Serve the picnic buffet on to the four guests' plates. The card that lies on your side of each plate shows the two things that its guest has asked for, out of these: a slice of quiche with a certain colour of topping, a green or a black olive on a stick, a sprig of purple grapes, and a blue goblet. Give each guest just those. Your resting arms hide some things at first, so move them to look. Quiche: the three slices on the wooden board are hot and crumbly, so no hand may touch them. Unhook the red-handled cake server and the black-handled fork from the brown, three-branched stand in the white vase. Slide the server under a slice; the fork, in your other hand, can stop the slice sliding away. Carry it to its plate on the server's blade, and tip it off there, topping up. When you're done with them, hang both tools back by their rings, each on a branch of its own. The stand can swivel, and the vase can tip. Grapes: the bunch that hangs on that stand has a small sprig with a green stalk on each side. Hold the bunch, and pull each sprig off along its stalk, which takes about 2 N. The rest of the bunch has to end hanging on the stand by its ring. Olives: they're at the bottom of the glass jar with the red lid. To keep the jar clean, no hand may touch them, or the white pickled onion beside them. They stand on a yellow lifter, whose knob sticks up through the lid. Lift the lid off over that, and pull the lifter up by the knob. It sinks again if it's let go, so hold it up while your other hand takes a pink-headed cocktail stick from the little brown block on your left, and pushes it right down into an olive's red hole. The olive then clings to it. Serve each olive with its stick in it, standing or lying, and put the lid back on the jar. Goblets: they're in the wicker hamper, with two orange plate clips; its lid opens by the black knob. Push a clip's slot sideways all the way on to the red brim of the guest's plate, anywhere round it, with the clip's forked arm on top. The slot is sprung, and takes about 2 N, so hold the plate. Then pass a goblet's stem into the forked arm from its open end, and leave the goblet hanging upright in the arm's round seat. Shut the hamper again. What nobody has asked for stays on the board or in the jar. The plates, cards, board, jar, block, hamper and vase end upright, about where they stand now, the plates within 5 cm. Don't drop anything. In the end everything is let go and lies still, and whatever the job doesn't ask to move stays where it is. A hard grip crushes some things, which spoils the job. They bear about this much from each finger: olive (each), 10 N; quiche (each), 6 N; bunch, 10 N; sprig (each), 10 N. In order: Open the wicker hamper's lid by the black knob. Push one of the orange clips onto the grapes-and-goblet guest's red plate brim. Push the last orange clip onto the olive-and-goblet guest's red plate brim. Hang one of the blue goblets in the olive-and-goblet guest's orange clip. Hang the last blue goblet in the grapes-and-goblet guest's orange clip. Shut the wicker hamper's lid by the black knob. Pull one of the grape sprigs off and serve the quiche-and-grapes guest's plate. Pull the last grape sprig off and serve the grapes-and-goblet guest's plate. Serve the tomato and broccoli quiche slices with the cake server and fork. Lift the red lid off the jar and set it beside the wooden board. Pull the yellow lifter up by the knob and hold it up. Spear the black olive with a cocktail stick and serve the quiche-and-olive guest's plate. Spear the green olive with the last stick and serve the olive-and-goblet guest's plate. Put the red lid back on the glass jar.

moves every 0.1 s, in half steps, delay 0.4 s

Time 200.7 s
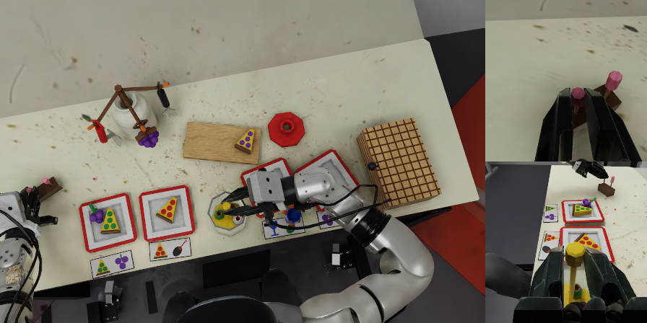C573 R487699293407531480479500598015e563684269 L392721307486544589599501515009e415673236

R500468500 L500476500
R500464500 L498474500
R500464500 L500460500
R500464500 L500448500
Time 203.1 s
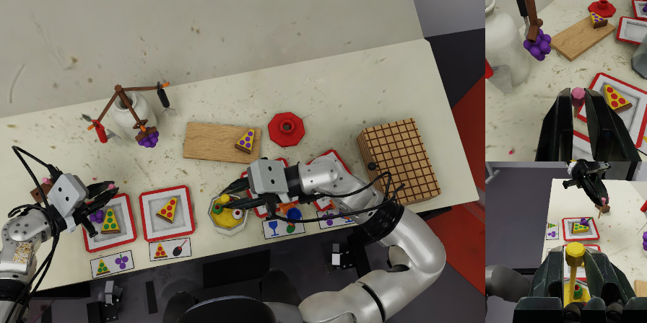C573 R487683293407531480479500598015e564675271 L441701304570544556562500422009e415665236

L572486491500546502500
L572486491498546502500
L572488491498546502500
L572488491498546502500
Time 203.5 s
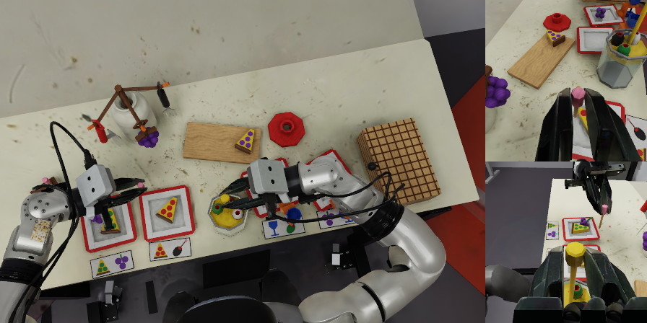C573 R487683293407531480479500598015e564675271 L455698302584544533536501407009e416668243

L569488493500544502500
L561488493500540502500
L544492495500530502500
L536500496500518500500
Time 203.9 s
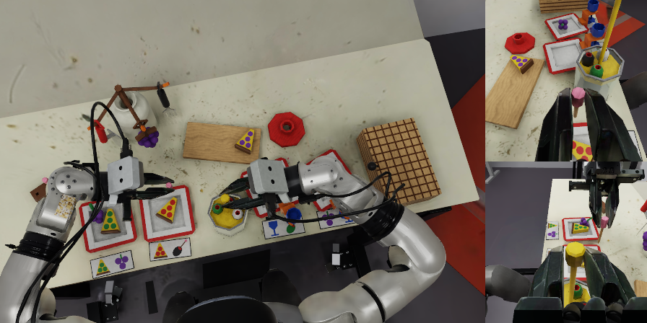C573 R487683293407531480479500598015e564675271 L468695301589544507508501400009e420670253

L532504495500510500500
L532502495502506500500
L530502494502506500500
L528500494502506500500
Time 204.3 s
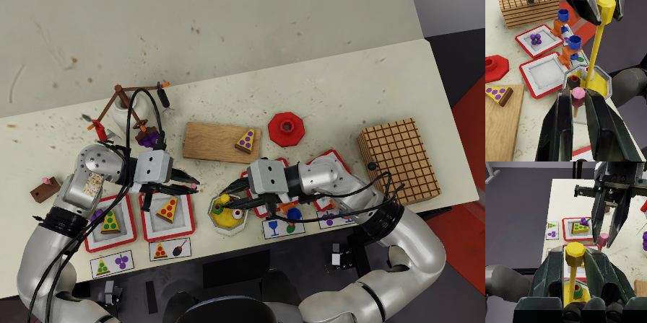C573 R487683293407531480479500598015e564675271 L478694300589545488486501401009e425672262

L526500495500506500500
L523498497
L524498495502506498500
L522498495502506498500
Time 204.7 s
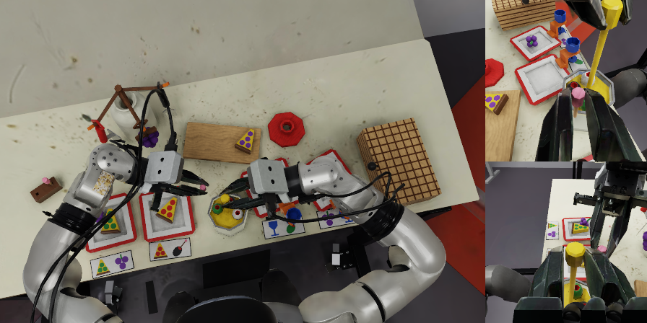C573 R487683293407531480479500598015e564675271 L482695300588545485483500401009e427672263

L517496496
L511496496
L509496498
L509494498
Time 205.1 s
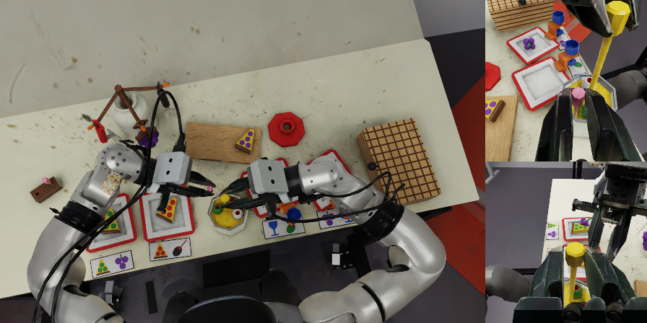C573 R487683293407531480479500598015e564675271 L485696299588545484482500402009e428673264

L507494497
L507494497
L506494499
L504496501
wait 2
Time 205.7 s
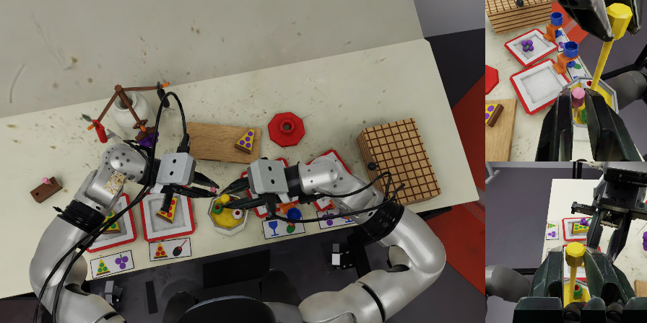C573 R487683293407531480479500598015e564675271 L486696299588545483481500402009e428673265

hold
L506500499
L511500498
L515500495
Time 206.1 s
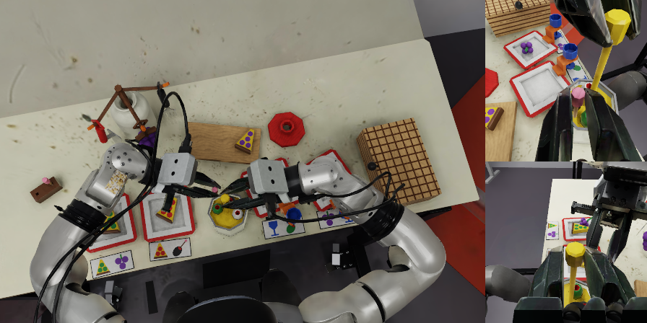C573 R487683293407531480479500598015e564675271 L487696299588544482480501402009e428673265

L515500495
L515502495
L515502495
L518502494
L516500493
L513504495
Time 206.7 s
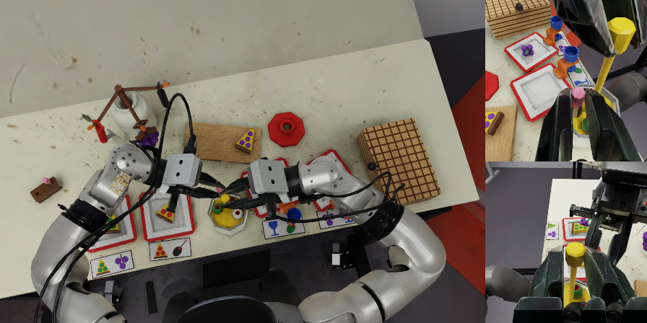C573 R487683293407531480479500598015e564675271 L489696299588545483480501402009e429673266

L511510496
L509510496
L505514497
L501516496
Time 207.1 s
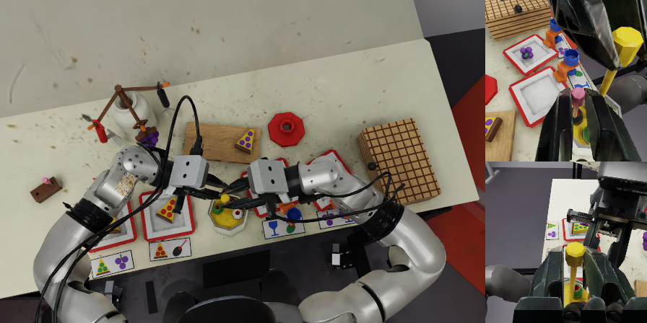C573 R487683293407531480479500598015e564675271 L491696298588545483480502402009e429673266

L500514498
L498516500
L500518500
L498516500
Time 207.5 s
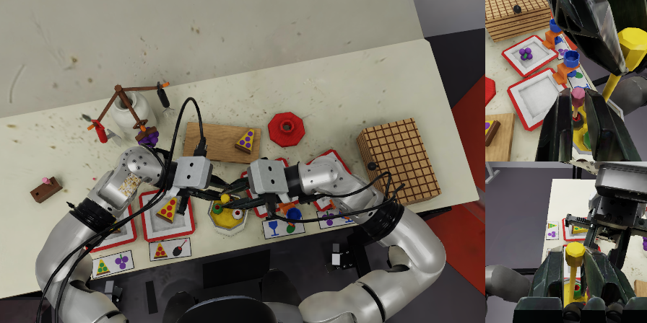C573 R487683293407531480479500598015e564675271 L493697298588544483480501402009e430674266

L500516500
L498518500
L498516500
L498516500
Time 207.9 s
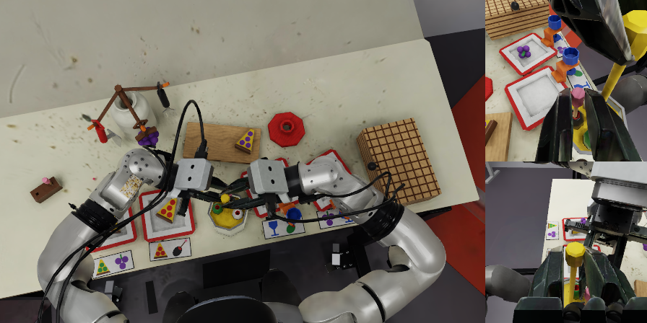C573 R487683293407531480479500598015e564675271 L493699298588544482480501402009e430675266

L500518500
L500516500
L498514500
L496512499
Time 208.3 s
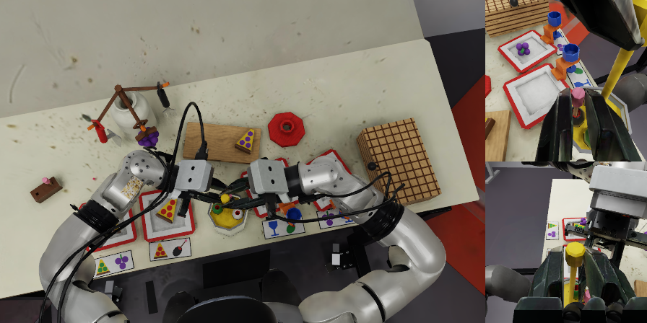C573 R487683293407531480479500598015e564675271 L493701298588544482480501402009e430676266

L496510499
L498510500
L498510498
L498506498
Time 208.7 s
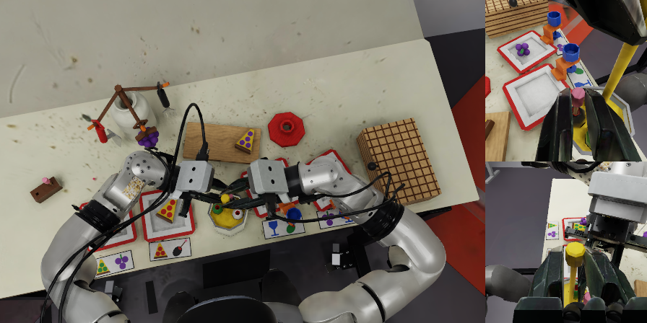C573 R487683293407531480479500598015e564675271 L493702298588544482479502402009e431677266

L498506500
L498504500
L498504500
L498504500
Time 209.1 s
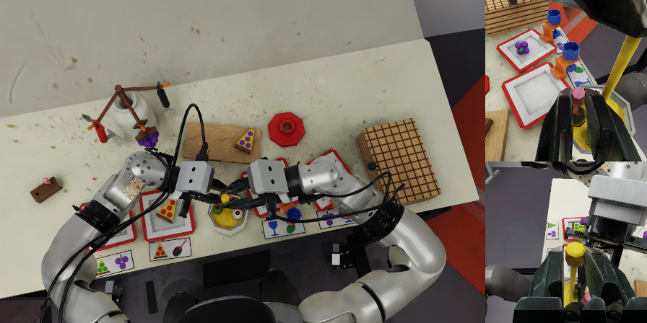C573 R487684293407532480479501598015e564675271 L493702298588544482479502402009e431677266

hold
hold
L500500500
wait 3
L500484500
L500468500
L500452498
L502442498
L481442504504502493500
L461450508504504493500
L445460508504490493500
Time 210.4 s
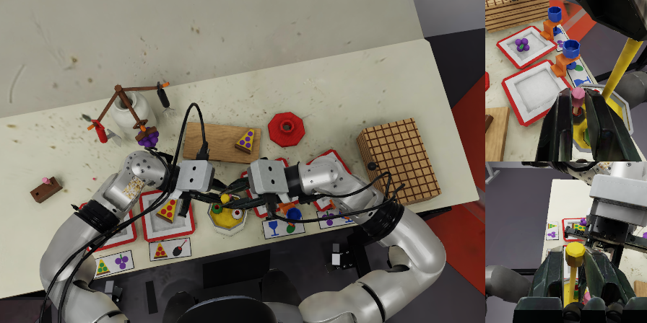C573 R487683293407531480479500598015e564675271 L492702298587546483481500402009e430676266

L441464506506476493500
L454468494506464493500
L476470487504462493500
L482478482504460493500
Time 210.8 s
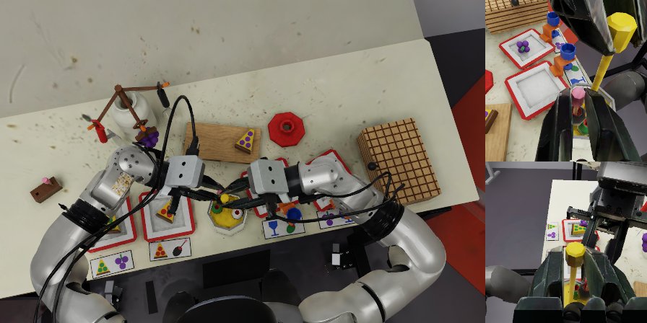C573 R487683293407531480479500598015e564675271 L487696298587547483482499402009e428672264

L478484481504458493500
L465504480506466493500
L459518481506476491500
L456524486508482492500
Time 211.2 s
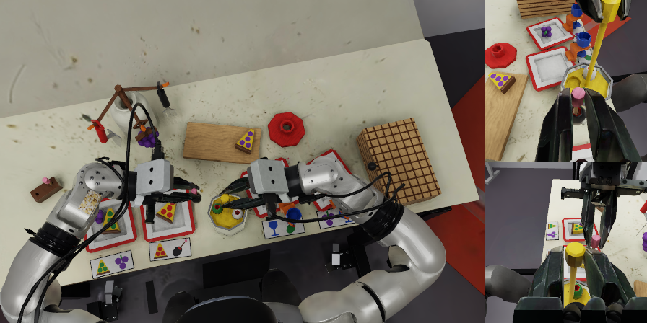C573 R487683293407531480479500598015e564675271 L477694298588547505505499400009e420669254

L453526490510484494500
L449534489509484496500
L447536490507484497500
L462520498509488498500
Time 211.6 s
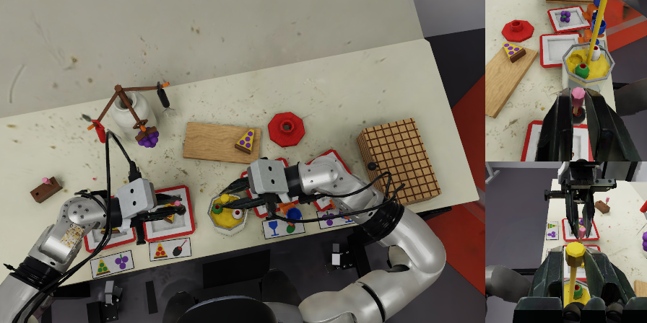C573 R487683293407531480479500598015e564675271 L469699294585547523527498404009e416667242

L475520503509494498500
L481526502507496497500
L481532502504496499500
L487524501504496499500
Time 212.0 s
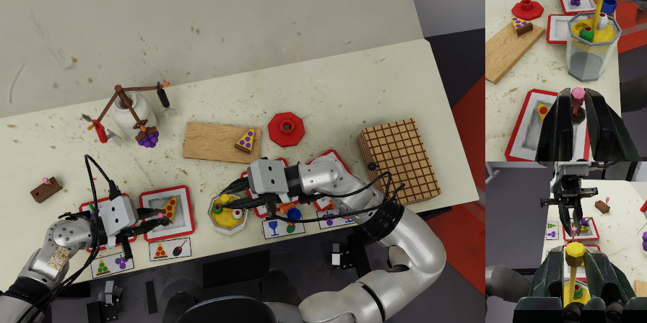C573 R487683293407531480479500598015e564675271 L461707290583546531536498407009e415667236

L493518505
L497514503e501522496
L499512504e502522498
L498506508506500499500
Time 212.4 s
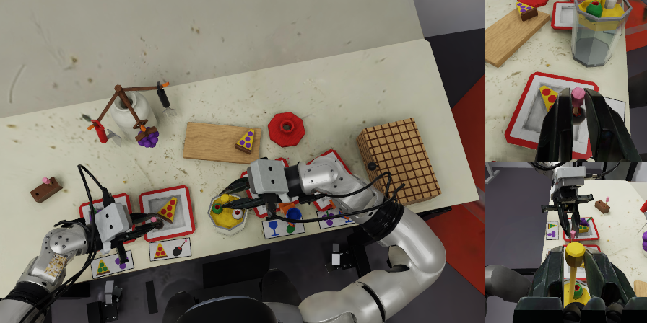C573 R487683293407531480479500598015e564675271 L457713290582546534539499408009e415670235

L500502510506500499500
L501504506505500497500
L501504506
L501500504
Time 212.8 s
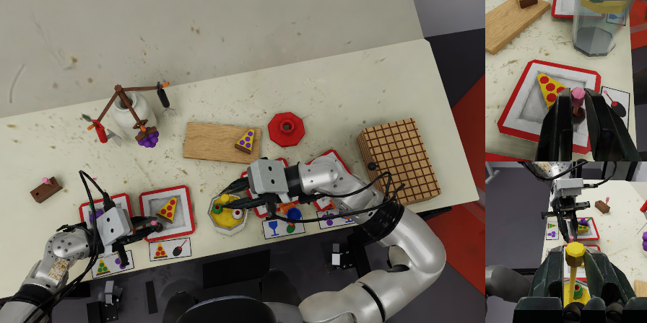C573 R487683293407531480479500598015e564675271 L456718289582546535540499408009e415673235

L501498504
hold
L500496502
L500496500
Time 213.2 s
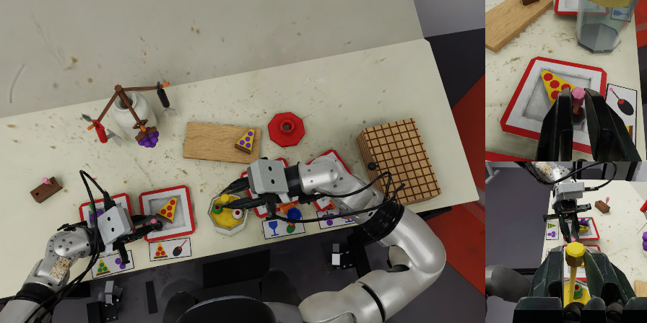C573 R487683293407531480479500598015e564675271 L456719290582546536540500408009e415675235

L502496500
L502496502
hold
L500496502502500500519
L500496502502500500519
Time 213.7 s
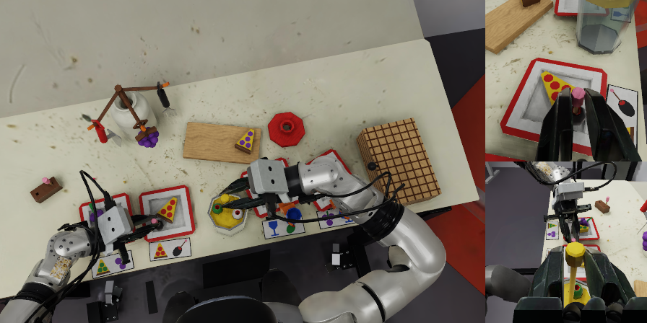C573 R487683293407531480479500598015e564675271 L456719290582545536540500408009e415675236

L500496502502500500513
hold
hold
hold
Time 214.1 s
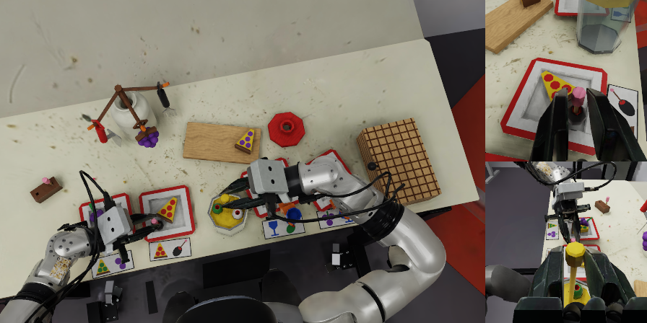C573 R487683293407531480479500598015e564675271 L456719290582545536540500408019e415675235

L477472493500498500500
L456448486498494500500
L440448495494478501500
L441466506492466500500
L441484516489458502500
L440490520487454503500
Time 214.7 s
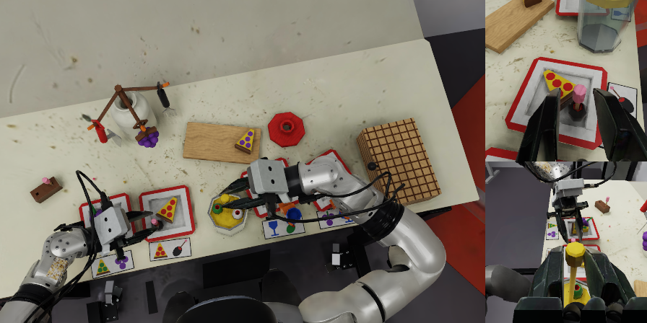C573 R487683293407531480479500598015e564675271 L453717290581546537541501409025e415673234

L440494520487454503500
L439496517485454505500
L439498517485454505500
L437498517485452505500
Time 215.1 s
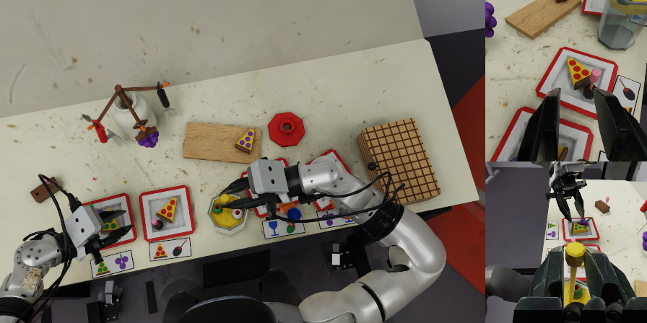C573 R487683293407531480479500598015e564675271 L443711290572550549557499418025e415664230

L436498519487452505500
L435498518487454505500
L435496516487454505500
L433496516487454505500
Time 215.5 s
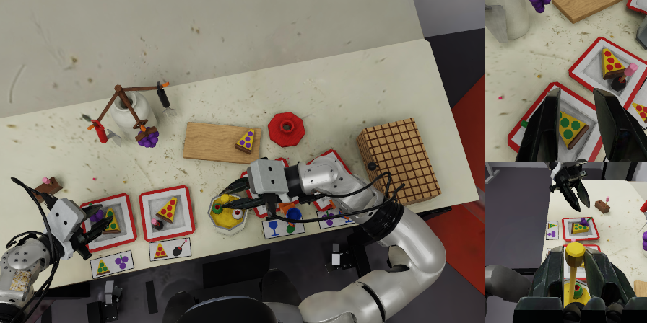C573 R487683293407531480479500598015e564675271 L433710293555556562577496436025e416659228

L433496516487452505500
L431496516487452505500
L431498514487452505500
L431498514487452505500
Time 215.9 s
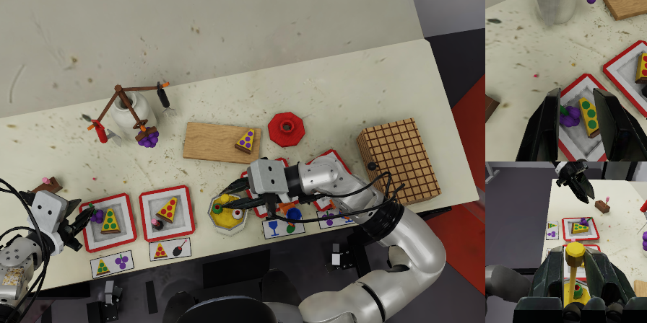C573 R487683293407531480479500598015e564675271 L424709296536563569591494458025e416656228

L434498512487452505500
L438500511487456505500
L452500506489468504500
L466512507491480502500
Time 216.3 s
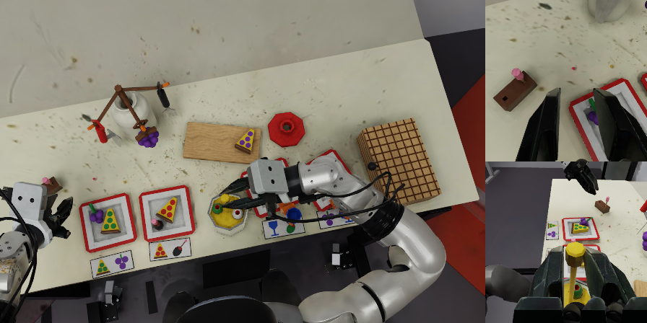C573 R487683293407531480479500598015e564675271 L413708300514568572599496485025e416656228

L476518507496486501500
L481520510498490502500
L480516508499492504500
L484514507497494503500
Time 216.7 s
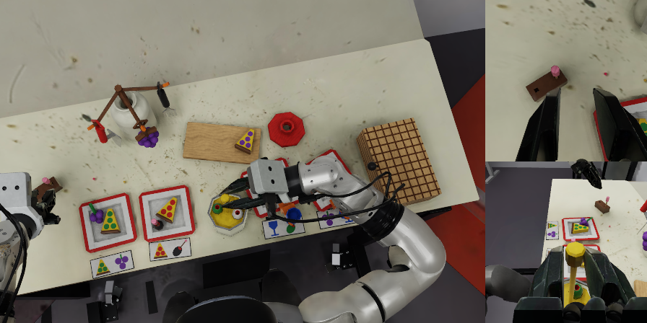C573 R487683293407531480479500598015e564675271 L405708302497573568600499506025e416659231

L484514507497494503500
L486514507497494503500
L485516505497494503500
L487510501
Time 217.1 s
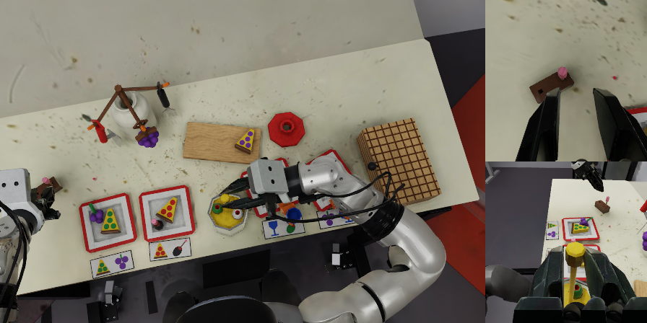C573 R487683293407531480479500598015e564675271 L403711304494574567599498511025e415662234

L490506500e500514502
L492502500e500512500
L491496502
L491492502
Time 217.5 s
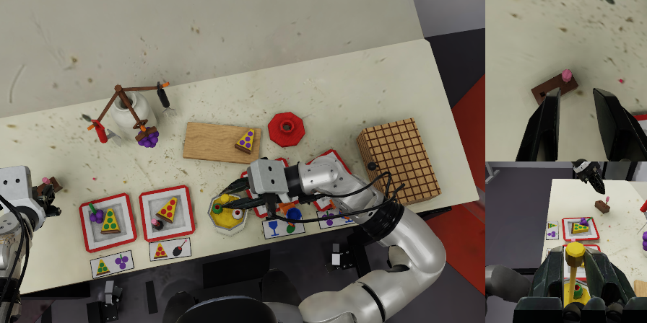C573 R487683293407531480479500598015e564675271 L402713305492574566599499513025e415664235

L494498501
L496500499
L496500499
hold
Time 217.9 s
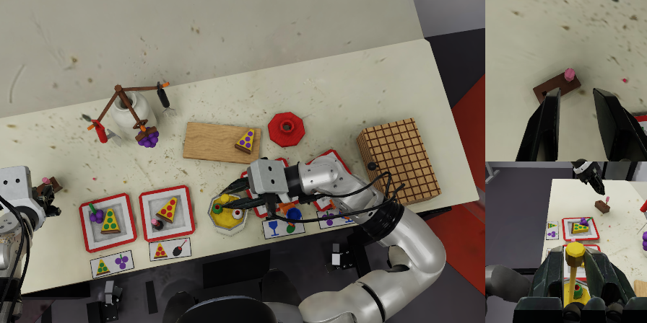C573 R487683293407531480479500598015e564675271 L402714305491575566599500514025e415666236

hold
hold
L499506504
L498510508
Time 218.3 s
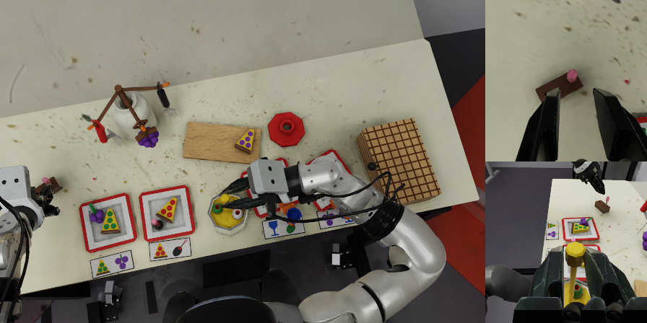C573 R487683293407531480479500598015e564675271 L401713305490575566599500514025e415666236

L496512509
L496514509
L496514509
L496514509
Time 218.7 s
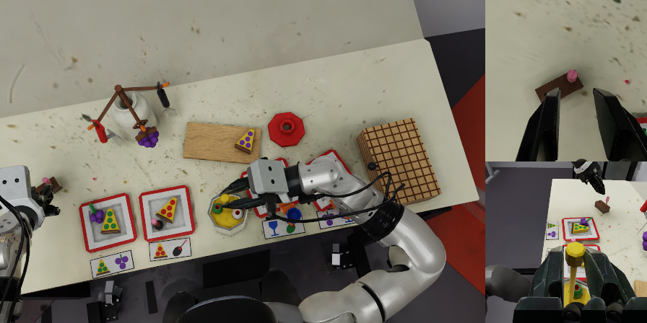C573 R487683293407531480479500598015e564675271 L401714306490575566599500515025e415666236

L496512509
L495512511
L497512512
L495512511
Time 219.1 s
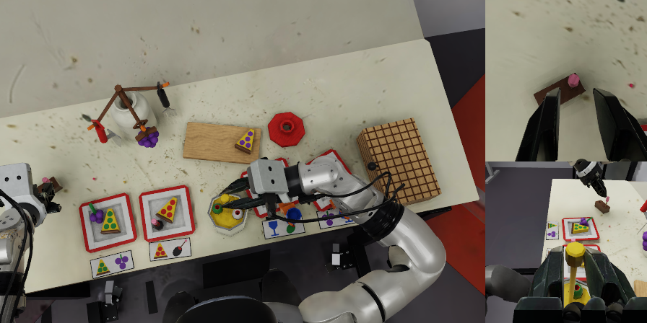C573 R487683293407531480479500598015e564675271 L400716307490575566599500515025e415669238

L497512512
L497512512
L497512512
L495512511
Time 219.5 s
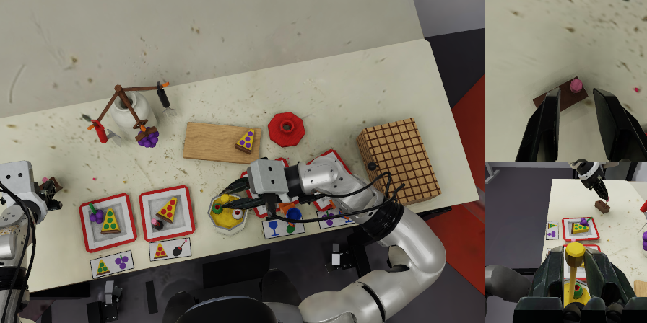C573 R487683293407531480479500598015e564675271 L400719309490575566599500515025e416671240

L498506508
L499502504
hold
hold
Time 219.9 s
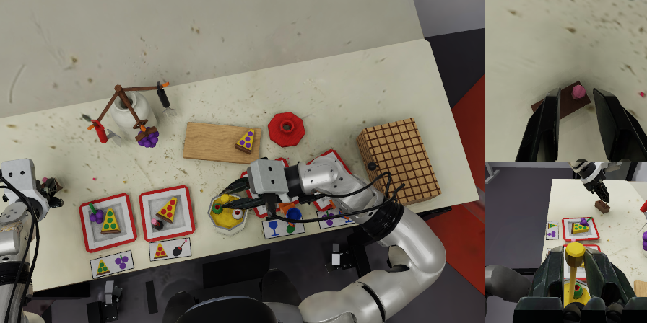C573 R487683293407531480479500598015e564675271 L399721311490575566599500515025e416672242

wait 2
L502498502500500498494
L500500500500500498494
L500500500500500498488
L502502500500500500488
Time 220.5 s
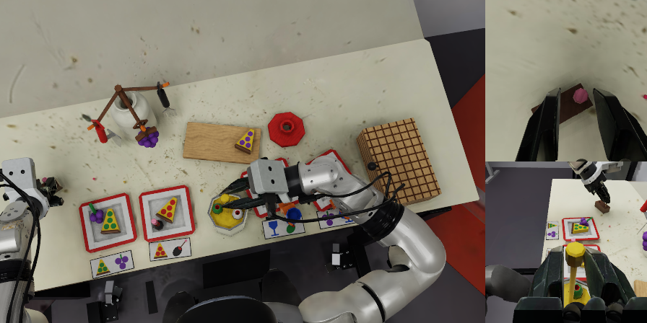C573 R487683293407531480479500598015e564675271 L399722311490575565599500515025e416673243

L500502500500500500490
L502500500500500500492
L500500498500500500493
L502500498500500500494
